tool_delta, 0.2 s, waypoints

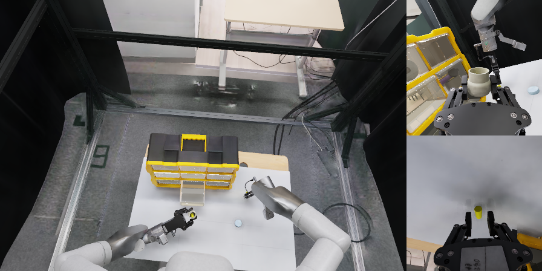R 267 1310 393, -8 98 16, -90 0 -43, 24. L -24 1173 261, 87 -31 38, 49 43 -76, 33. Camera 1346, 2 87 49, 100 -2 0

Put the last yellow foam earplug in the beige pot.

R503500507499500498501 L500500500500500500467
